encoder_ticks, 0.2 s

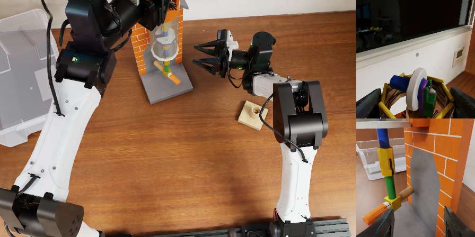R joints 1 137 84 50 -76 -4, 519 -70 142, 21 98 -1, 98 -21 0, 45. L joints -18 98 102 -4 25 1, 490 27 455, 74 -67 -2, -67 -74 0, 61. Camera 23 29 893, 37 -3 -93, -8 -100 0
2063,3605,2999,2613,1178,2000,45,1843,3167,3211,2002,2328,2061,61

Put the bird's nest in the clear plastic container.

2063,3605,2999,2613,1178,2000,46,1841,3179,3268,1961,2323,2062,57
